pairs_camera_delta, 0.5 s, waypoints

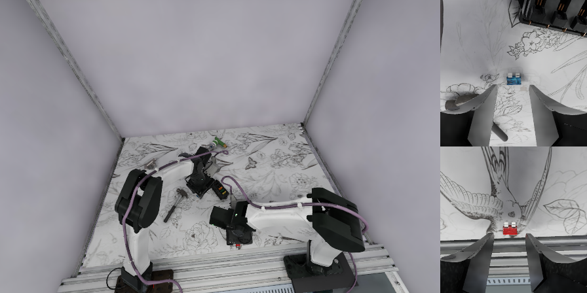R 73 376 731, 3 53 85, 100 -5 0, 40. L -104 222 873, 13 57 81, 74 48 -46, 39. Camera 824, -3 -66 -75

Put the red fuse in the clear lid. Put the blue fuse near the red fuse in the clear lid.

R: position x=+0 y=+11 z=+9 rotation rx=-0.2 ry=-0.1 rz=-0.1 grip=-1 | L: position x=+2 y=+6 z=+10 rotation rx=+0.1 ry=-0.5 rz=-0.2 grip=+1
